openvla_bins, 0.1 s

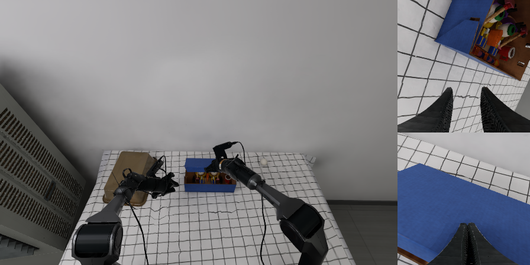R 73 149 891, -28 9 96, 92 -28 29, 0. L -112 250 852, 63 29 72, 61 -76 -23, 26. Camera 936, 0 -69 -73

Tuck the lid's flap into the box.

128 133 130 128 128 128 0 125 133 126 133 127 141 66
